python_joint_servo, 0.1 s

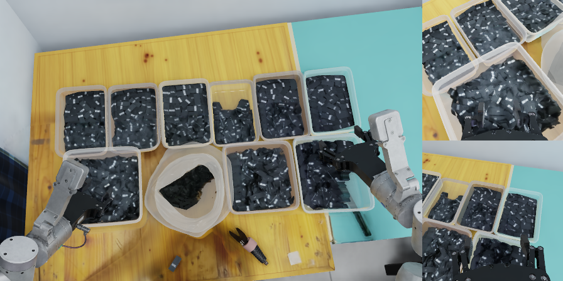R joints -6 14 25 -116 -14 54 52, 457 -334 179, 78 20 -60, 25 -97 0, 71. L joints 3 10 -1 -107 25 49 -52, 452 171 78, 58 -38 -72, -55 -84 0, 44. Camera 241 -43 1020, 29 -4 -96, -15 -99 0
right.servo_j([-0.101, 0.239, 0.436, -2.030, -0.247, 0.948, 0.914])
right.gripper.move(0.071)
left.servo_j([0.048, 0.168, -0.022, -1.864, 0.445, 0.856, -0.912])
left.gripper.move(0.044)

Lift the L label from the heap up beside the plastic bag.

left.servo_j([0.037, 0.171, -0.008, -1.839, 0.452, 0.854, -0.911])
